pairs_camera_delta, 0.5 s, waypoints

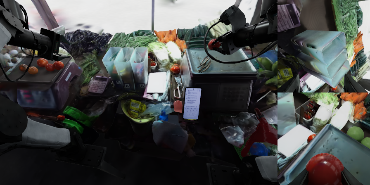R 305 -191 473, -27 -17 95, 84 -52 15, 32. L -312 -183 515, 27 -11 96, 29 -94 -19, 53. Camera 651, -7 -63 -77

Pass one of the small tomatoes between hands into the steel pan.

R: position x=+130 y=-22 z=+36 rotation rx=-13.3 ry=+18.5 rz=+30.2 grip=-2 | L: position x=-136 y=+24 z=+51 rotation rx=-28.2 ry=-23.7 rz=-23.1 grip=-1
